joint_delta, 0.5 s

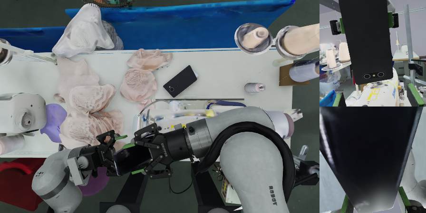R joints 17 5 -8 -118 77 86 58, 455 90 428, -32 93 -15, -95 -33 1, 65. L joints 40 8 -20 -147 -90 77 154, 448 114 327, 25 -94 24, -97 -25 1, 88. Camera 621 -20 909, -6 6 -100, -1 -100 -6

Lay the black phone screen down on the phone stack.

R505506507497518504490460 L494494493498481501500500
